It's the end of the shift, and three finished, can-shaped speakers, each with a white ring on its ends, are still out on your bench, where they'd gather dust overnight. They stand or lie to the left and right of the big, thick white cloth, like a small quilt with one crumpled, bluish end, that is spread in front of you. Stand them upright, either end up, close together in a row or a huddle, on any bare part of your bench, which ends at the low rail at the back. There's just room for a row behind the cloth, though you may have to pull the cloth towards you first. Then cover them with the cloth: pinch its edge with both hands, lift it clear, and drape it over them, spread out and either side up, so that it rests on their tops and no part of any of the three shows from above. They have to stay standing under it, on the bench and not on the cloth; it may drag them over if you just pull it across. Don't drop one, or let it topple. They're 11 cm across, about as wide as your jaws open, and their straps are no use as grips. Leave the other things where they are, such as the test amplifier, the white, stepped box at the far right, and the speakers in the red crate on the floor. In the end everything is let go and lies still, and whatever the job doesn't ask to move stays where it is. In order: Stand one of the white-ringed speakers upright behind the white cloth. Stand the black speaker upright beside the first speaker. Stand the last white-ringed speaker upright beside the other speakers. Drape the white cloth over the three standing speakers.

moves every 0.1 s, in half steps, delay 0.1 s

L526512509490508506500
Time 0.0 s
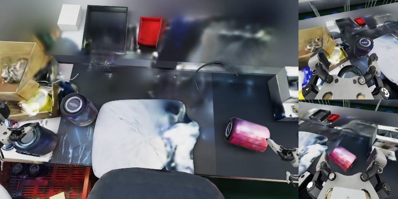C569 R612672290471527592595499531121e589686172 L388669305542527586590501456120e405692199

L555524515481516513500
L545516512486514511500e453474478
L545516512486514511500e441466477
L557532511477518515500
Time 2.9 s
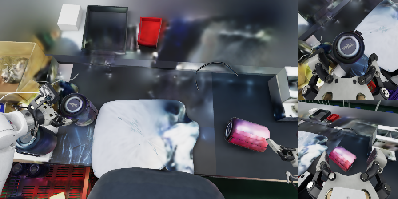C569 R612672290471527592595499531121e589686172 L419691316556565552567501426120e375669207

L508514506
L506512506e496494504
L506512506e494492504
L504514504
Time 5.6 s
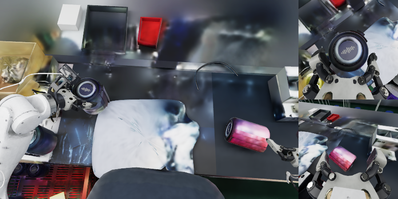C569 R612672290471527592595499531121e589686172 L438681329551566555574500432117e375666226

L541482528
L539484530504496498490
L548488540504492500490
L566486541504494498490
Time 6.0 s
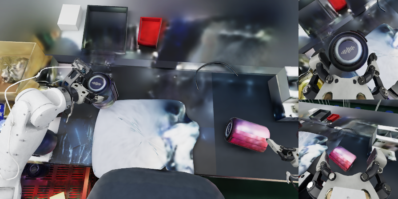C569 R612672290471527592595499531121e589686172 L448681335549566557576500435117e381669235

L539484528504496498490
L539484528504496498490
L548488540502492500490
L566486543502492498490e543494556
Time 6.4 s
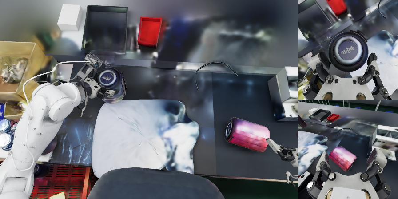C569 R612672290471527592595499531121e589686172 L457681341546566560579500439117e388672243

L539484530504496498490e520488535
L537484530506496500490
L548486540504492500490
L566484543502494498490
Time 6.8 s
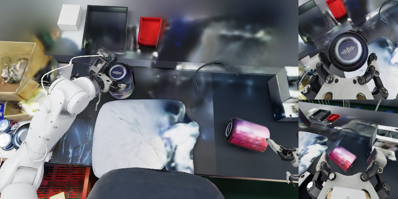C569 R612672290471527592595499531121e589686172 L467681347543566562582500442117e395671251

L539484530
L537484530504494498490
L548488540504492500490
L566486543504494498490
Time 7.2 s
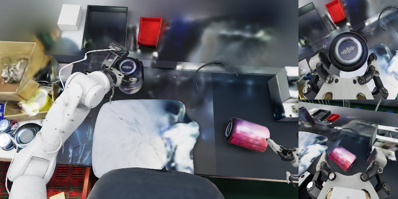C569 R612672290471527592595499531121e589686172 L476681353541566563584500446117e404671258

L539482530504496498490
L537484530504494498490
L546490540504492500490
L558488537502494498490
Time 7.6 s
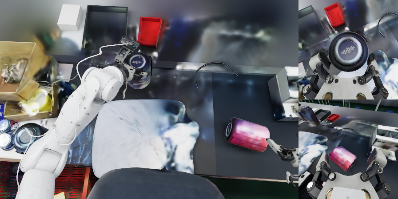C569 R612672290471527592595499531121e589686172 L486681359538566565586500450117e413670263

L539486530502494498490
L521498523
L513512515
L509516512
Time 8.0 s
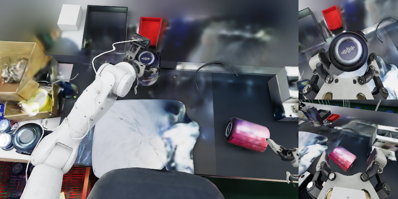C569 R612672290471527592595499531121e589686172 L493683363536566566588500452117e421668267

L506512510
L507506512
L504504510
L504502508504498500490
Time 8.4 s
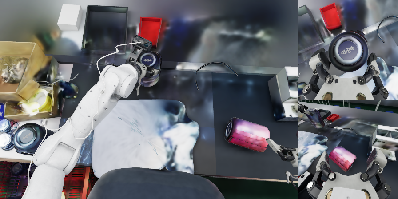C569 R612672290471527592595499531121e589686172 L495687364536566566588500452117e422669266

L504502510
L506500510
L504500508
L502494508
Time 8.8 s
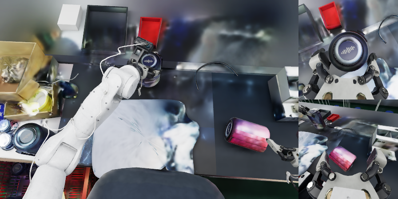C569 R612672290471527592595499531121e589686172 L496690365536566567588500453117e423669266

L500490506
L500488506
L500486506
L500486508
L500486508
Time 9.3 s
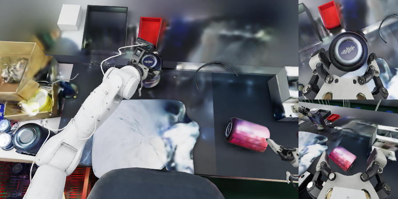C569 R612672290471527592595499531121e589686172 L496691365535566566588500453117e423670266

L498488506
L498492504
L498494502
L500494502
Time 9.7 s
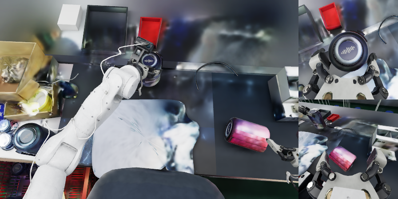C569 R612672290471527592595499531121e589686172 L496690366536565567588500453117e423670266

hold
hold
hold
hold
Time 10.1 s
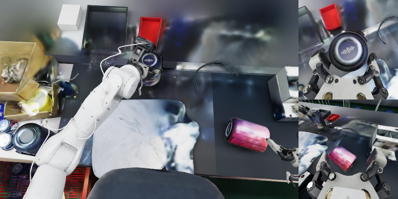C569 R612672290471527592595499531121e589686172 L496689366536565567588500453117e423670266

L498510500
L498518500502498498490
L496526498
L496524496
L498514498
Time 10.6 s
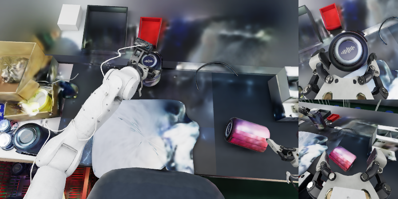C569 R612672290471527592595499531121e589686172 L496691366536563569589500454117e423671265

L498516498
L498520498
L500522498
L500518498
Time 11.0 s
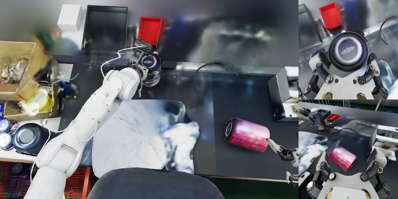C569 R612672290471527592595499531121e589686172 L496693366536563569589500454117e423672264

L502512496500502502514
L502508496
L502508496
L498512496
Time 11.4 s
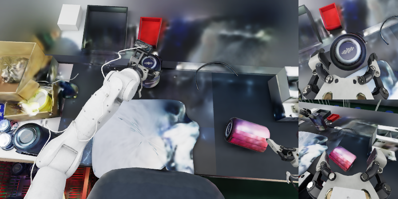C569 R612672290471527592595499531121e589686172 L496694366536562569588500453119e423672264

L498514496
L498512496
L498510496
L500506496
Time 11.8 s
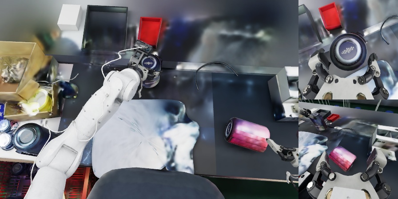C569 R612672290471527592595499531121e589686172 L496694366536563569588501453120e423672264

L500504498
hold
hold
R494506502490494490500 L495478488
R490512502479488479500 L489456479
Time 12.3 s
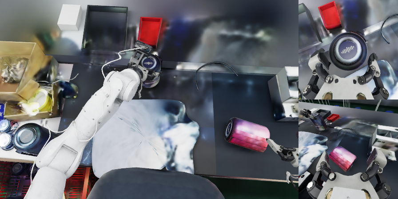C569 R611672290470528591595498531121e590685172 L495695365536564568588501453120e422672264

R488510503477486477500 L489436477
R488510503479488479500 L485428475
R488510503483490483500 L487432479
R488508503485490485500e540458500 L471448473
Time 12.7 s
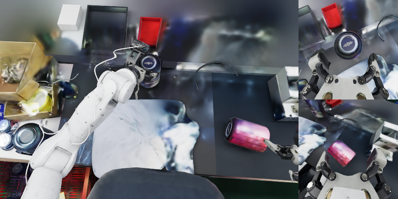C569 R610675290469546583591490540121e599678173 L493684360536564568588501453120e418671263

R490508502483488485500e544454502 L454464464
R490510500481488483500 L448472462
R494510500483490483500 L448482462
R492510502483490485500 L442490463500502498500
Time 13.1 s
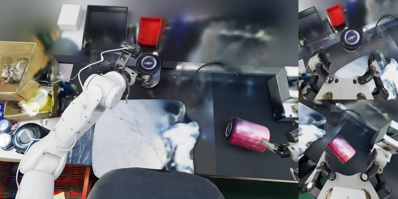C569 R608676291469559574586485548121e607670175 L484678353536564568588501453120e410671260

R490510502483490485500 L438498461
R494508500490494490500 L457496474
R494508500490494490500e522462505 L459496472
R492512500485492487500e531450511 L448496464e440488465
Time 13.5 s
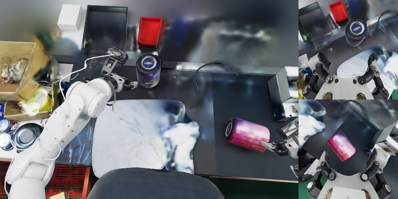C569 R606678291471569567582482555121e612664177 L474677346537564567588500452120e400672254

R492512500483490483500 L436498461500502500500e432484455
R496508500487494489500 L457496476
R496508502490494490500 L459494476
R494512500485492487500 L448494466
